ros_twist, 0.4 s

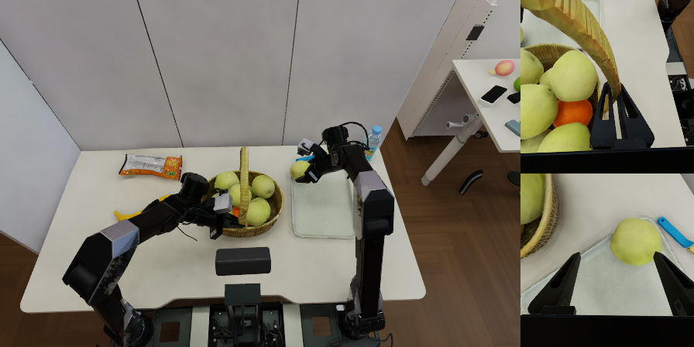R 452 -206 100, 37 46 -81, 81 -59 3, 88. L 235 10 152, -2 -86 -50, -100 3 0, 8. Camera -137 -23 941, 57 -3 -82, -4 -100 1

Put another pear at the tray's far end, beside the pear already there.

right_twist: {linear: {x: -0.202, y: 0.160, z: 0.086}, angular: {x: 0.67, y: 0.15, z: 0.68}}
right_gripper: {position: 0.089}
left_twist: {linear: {x: 0.000, y: 0.000, z: 0.000}, angular: {x: 0.00, y: 0.00, z: 0.00}}
left_gripper: {position: 0.000}
